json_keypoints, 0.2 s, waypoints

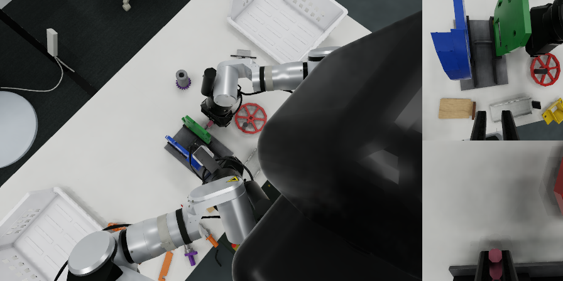R 335 -114 25, -1 20 -98, -100 -1 0, 16. L 187 29 201, 32 -22 -92, -7 -97 21, 19. Camera 170 86 932, 13 -14 -98, -75 -66 0
{"right": {"points": [335.4, -137.9, 142.9, 352.4, -113.4, 25.3, 316.8, -113.7, 25.5]}, "left": {"points": [148.4, 55.4, 311.2, 185.8, 9.6, 205.0, 188.7, 47.5, 196.8]}}

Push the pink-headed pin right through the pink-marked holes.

{"right": {"points": [335.1, -132.1, 142.8, 344.6, -107.2, 25.3, 324.6, -107.4, 25.4]}, "left": {"points": [148.3, 55.5, 311.1, 185.7, 9.9, 204.8, 188.5, 47.4, 196.7]}}
